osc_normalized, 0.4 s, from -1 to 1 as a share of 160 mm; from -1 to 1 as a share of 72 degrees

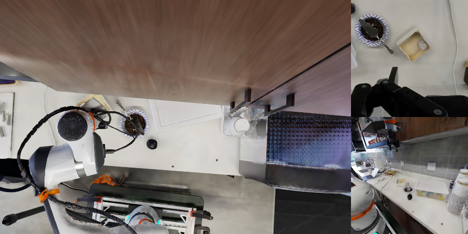R 402 222 508, 6 19 -98, -14 97 18, 88. Camera 350 -92 1560, 11 1 -99, 13 -99 1

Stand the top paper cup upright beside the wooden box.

[-0.109, -0.400, -0.221, -0.153, 0.059, 0.096, -1.00]
